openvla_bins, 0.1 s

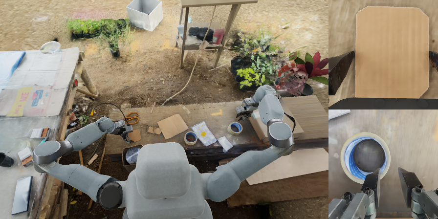R 528 68 1285, -19 54 82, -26 -83 49, 25. L -236 199 1334, 42 35 84, 27 83 -48, 95. Camera 1252, -2 -51 -86

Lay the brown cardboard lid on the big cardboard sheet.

128 128 128 128 128 128 66 128 124 119 126 129 129 186
